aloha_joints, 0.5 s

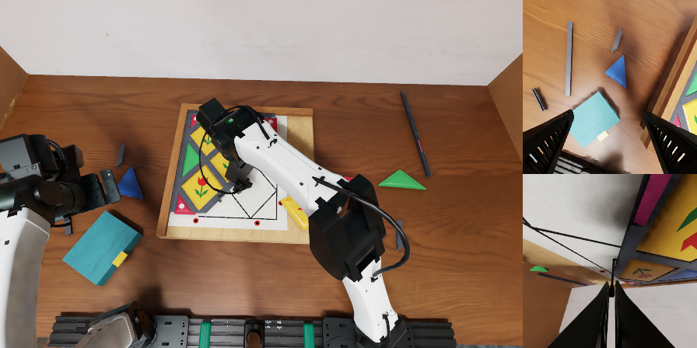R joints 43 128 114 -68 32 -106, 412 -14 126, 43 -32 -84, 58 81 -1, 7. L joints 21 70 58 -54 1 0, 267 356 174, 39 16 -91, 38 -93 0, 91. Camera 48 -1 751, 43 -1 -90, 1 -100 2
[0.372, 1.226, 1.016, -0.935, 0.018, 0.004, 1.00, 0.747, 2.235, 1.989, -1.190, 0.563, -1.853, 0.08]

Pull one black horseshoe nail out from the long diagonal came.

[0.372, 1.226, 1.016, -0.935, 0.018, 0.004, 1.00, 0.745, 2.242, 2.073, -1.258, 0.562, -1.852, 0.04]
